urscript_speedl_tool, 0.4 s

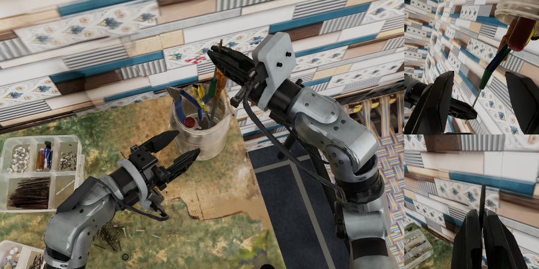R 20 475 314, -79 1 62, 61 10 78, 3. L -31 595 220, 74 21 64, -67 30 68, 50. Camera 828, 0 93 37, 100 0 0

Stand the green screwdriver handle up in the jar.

speedl(in_tool([0.007, -0.002, 0.001, 0.01, 0.00, 0.00]), a=5) # right
rq_move(255) # right
speedl(in_tool([0.000, -0.018, 0.018, 0.06, -0.01, 0.86]), a=5) # left
rq_move(99) # left
